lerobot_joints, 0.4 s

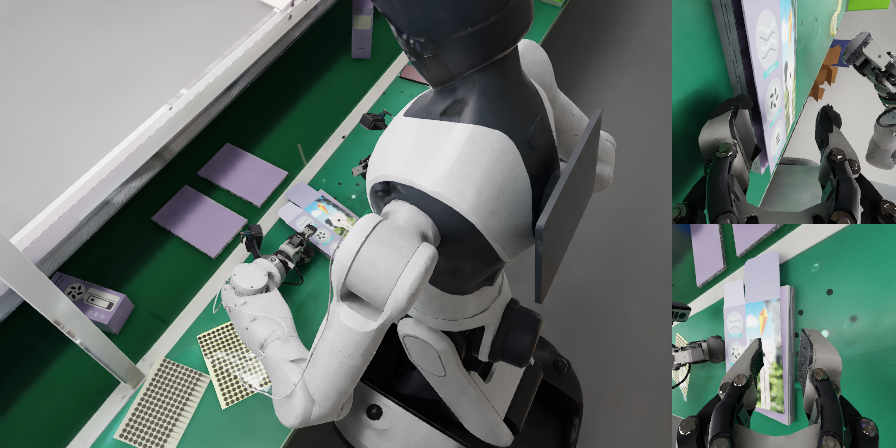R joints -132 -72 90 -139 -41 18 34, 276 -173 113, 71 32 -63, -15 -80 -58, 31. L joints 77 -59 -54 -86 -10 -12 -58, 291 38 61, 0 -93 -37, -7 -37 93, 50. Camera -132 579 1148, 30 -47 -83, -84 -54 0
{"right_j1.pos": -131.6, "right_j2.pos": -72.2, "right_j3.pos": 89.8, "right_j4.pos": -138.8, "right_j5.pos": -41.4, "right_j6.pos": 18.4, "right_j7.pos": 33.7, "right_grip.pos": 26, "left_j1.pos": 76.7, "left_j2.pos": -58.6, "left_j3.pos": -54.4, "left_j4.pos": -85.6, "left_j5.pos": -9.5, "left_j6.pos": -12.3, "left_j7.pos": -57.8, "left_grip.pos": 42}

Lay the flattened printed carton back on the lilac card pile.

{"right_j1.pos": -131.6, "right_j2.pos": -72.2, "right_j3.pos": 89.8, "right_j4.pos": -138.8, "right_j5.pos": -41.4, "right_j6.pos": 18.4, "right_j7.pos": 33.7, "right_grip.pos": 26, "left_j1.pos": 77.8, "left_j2.pos": -50.6, "left_j3.pos": -59.7, "left_j4.pos": -92.2, "left_j5.pos": -16.5, "left_j6.pos": -9.6, "left_j7.pos": -62.2, "left_grip.pos": 43}
